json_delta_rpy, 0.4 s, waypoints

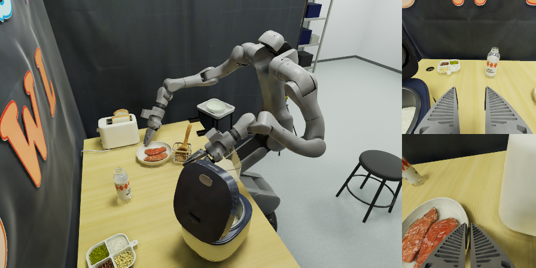R 625 -258 33, 52 44 -73, 33 -90 -30, 7. L 497 231 208, 87 4 -50, 5 -100 1, 63. Camera 722 1017 953, -28 -78 -56, -94 34 0

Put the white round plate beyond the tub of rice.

{"right": {"position": {"x": 19.0, "y": 32.8, "z": 18.6}, "rotation": {"roll": 0.1, "pitch": -0.6, "yaw": 1.6}, "grip": 0.00}, "left": {"position": {"x": -0.1, "y": 0.0, "z": -0.2}, "rotation": {"roll": 0.1, "pitch": 0.0, "yaw": 0.0}, "grip": 0.54}}
